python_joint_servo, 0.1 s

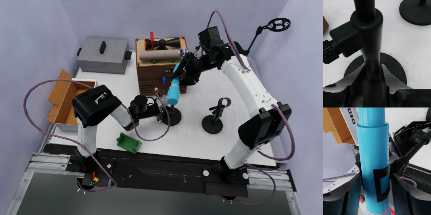R joints 24 96 104 -64 -28 52, 303 -52 295, 25 63 -74, -22 -70 -68, 40. L joints -42 111 34 68 24 5, 289 -48 69, 39 -91 -16, -92 -39 -2, 17. Camera -188 -13 849, 53 2 -85, 7 -100 2
right.servo_j([0.427, 1.679, 1.812, -1.120, -0.486, 0.899])
right.gripper.move(0.040)
left.servo_j([-0.738, 1.944, 0.602, 1.182, 0.417, 0.092])
left.gripper.move(0.017)

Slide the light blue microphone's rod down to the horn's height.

right.servo_j([0.430, 1.685, 1.703, -1.065, -0.451, 0.891])
right.gripper.move(0.000)
left.servo_j([-0.737, 1.947, 0.602, 1.208, 0.414, 0.059])
left.gripper.move(0.000)
